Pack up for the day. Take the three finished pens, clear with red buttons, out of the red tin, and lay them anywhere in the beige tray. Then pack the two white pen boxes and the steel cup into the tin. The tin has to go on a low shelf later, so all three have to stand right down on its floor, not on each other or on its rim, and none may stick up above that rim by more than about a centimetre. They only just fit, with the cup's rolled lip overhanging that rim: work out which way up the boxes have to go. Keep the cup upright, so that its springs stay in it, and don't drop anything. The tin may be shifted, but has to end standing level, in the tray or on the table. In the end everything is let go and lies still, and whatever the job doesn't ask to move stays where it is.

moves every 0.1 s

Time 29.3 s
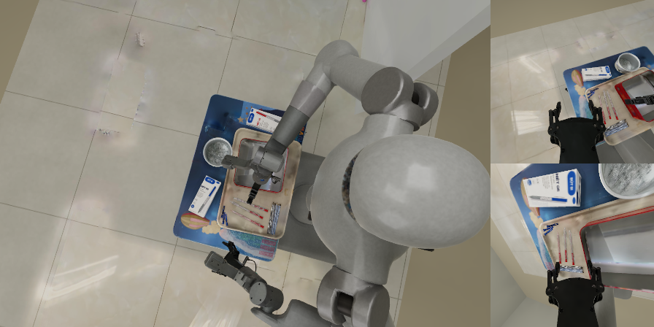C583 R512814265485593467538537585069e567730350 L483786212445577532551500586071e590723158

R503500539505499499500
R502499526503499499500
R501499527503499499500e509494511
R503499532504498499500e512492513
R505501538505499499500
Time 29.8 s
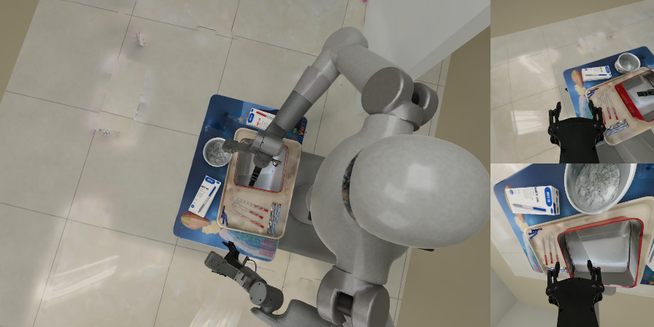C583 R514814281488596473537530588069e571725358 L483786212445577532551500586071e590723158

R503501526503499499500
R502500527503499499500
R502499532504499499500
R503500539505499499500
R502500526503499499500
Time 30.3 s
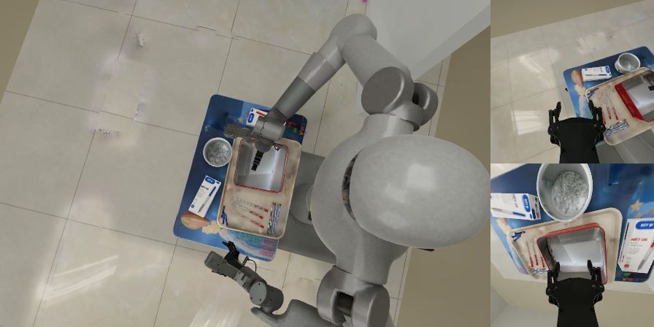C583 R516815297491597479535523591069e575719364 L483786212445577532551500586071e590723158

R502499527503499499500
R503499532504499499500
R503500539505499499500e512490509
R501499526503499499500e509495505
R503501526503500498500
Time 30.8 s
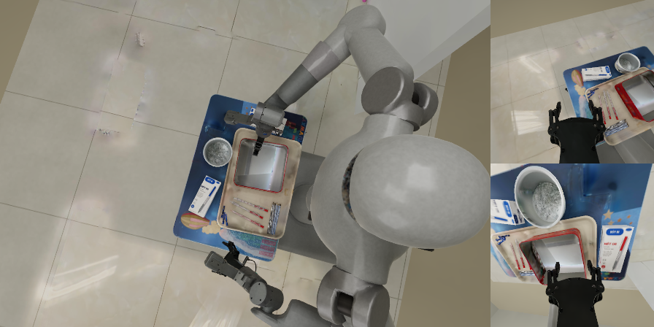C583 R518814311494599485534516593069e579715368 L483786212445577532551500586071e590723158

R505501532504499498500
R504500539505499499500
R501499528503499500500
R502500527503499499500
R503501531504499498500
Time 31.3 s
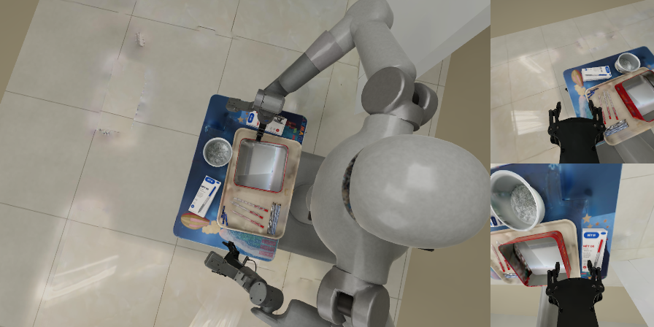C583 R521815326497600491532510594069e581710371 L483786212445577532551500586071e590723158

R502501534505499499500
R501501526504499499500
R502507517503499499500
R501512510
R501513506502500499500e500509495
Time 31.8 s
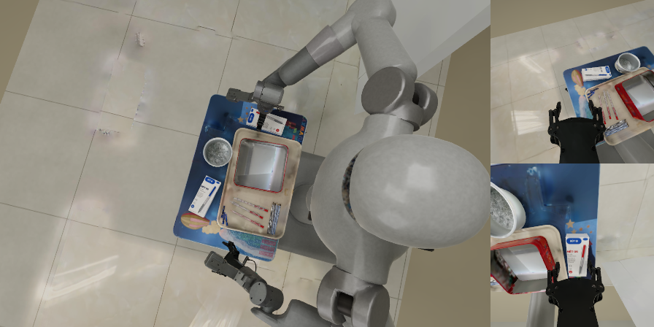C583 R522818336498600497531504595069e582709372 L483786212445577532551500586071e590723158

R502511504e500510495
R501509502501499499500
R501507502
R500507501501499500500
R500507502
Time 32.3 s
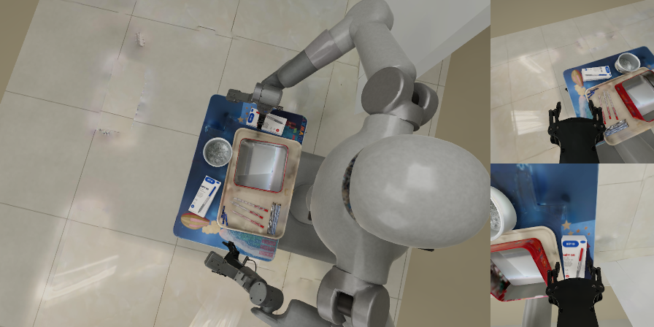C583 R522822338499600499529501596069e582711370 L483786212445577532551500586071e590723158

R501507502501500499500
R501505501
R500502500
hold
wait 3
R500507500500501500500
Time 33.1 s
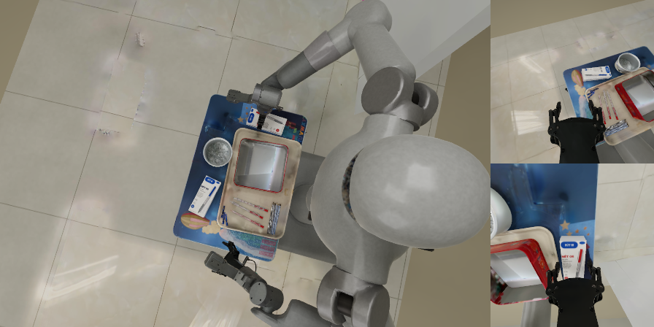C583 R522824338500600500530500595069e581713369 L483786212445577532551500586071e590723158

R501513501500502500500
R502514500
R502512499
R501514499
R501516500
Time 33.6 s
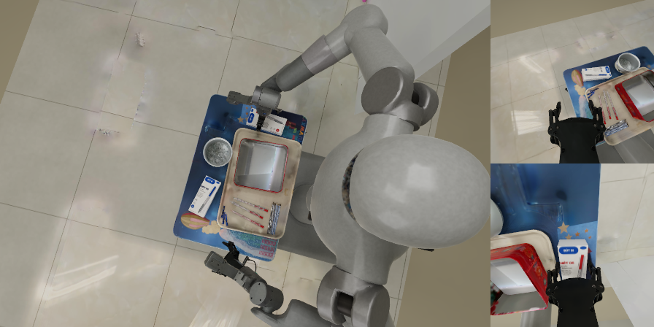C583 R522831339500600500531500595069e580715368 L483786212445577532551500586071e590723158

R501511500500501500460
R501504499500501500460
R501501499500500500460
R501501500500500500460
R501501500500500500460
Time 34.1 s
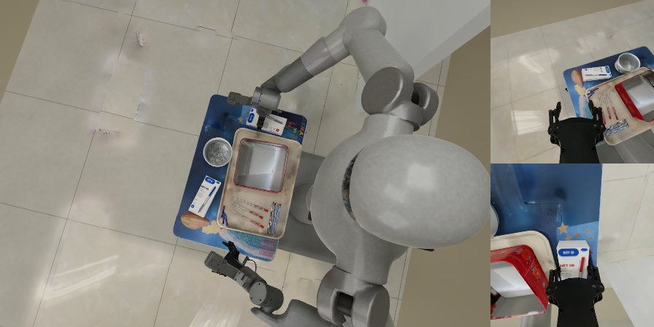C583 R522832339500600500531500595060e579716367 L483786212445577532551500586071e590723158

R501501500500500500460
R501495499
R501489499
R500480500
R498474502
